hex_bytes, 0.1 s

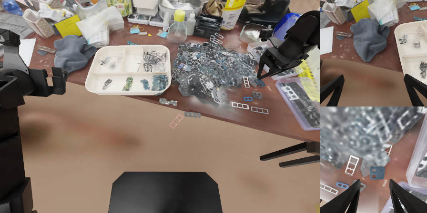R 356 363 332, -6 100 -2, 93 6 35, 47. L -322 299 282, -9 55 83, 99 16 0, 99. Base. Camera 408, 0 87 50, 100 0 0

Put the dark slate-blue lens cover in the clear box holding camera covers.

80F8128077F881480884980080080080080080002C800800800
